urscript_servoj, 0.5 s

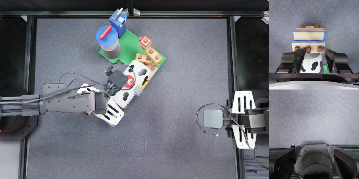R joints 6 -38 39 -2 87 6, -9 -303 192, 1 0 -100, 100 -1 1, 52. L joints 4 6 9 0 74 -49, 30 95 137, 0 -3 -100, 59 81 -2, 45. Camera 2 -9 844, 12 0 -99, 0 -100 0
servoj([0.1004, -0.6692, 0.6808, -0.0265, 1.5109, 0.1044]) # right
rq_move(8) # right
servoj([0.0614, 0.1016, 0.1577, 0.0005, 1.2843, -0.8567]) # left
rq_move(44) # left

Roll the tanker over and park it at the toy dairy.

rq_move(0) # right
servoj([0.1079, 0.1368, 0.1263, 0.0017, 1.2975, -0.8198]) # left
rq_move(255) # left
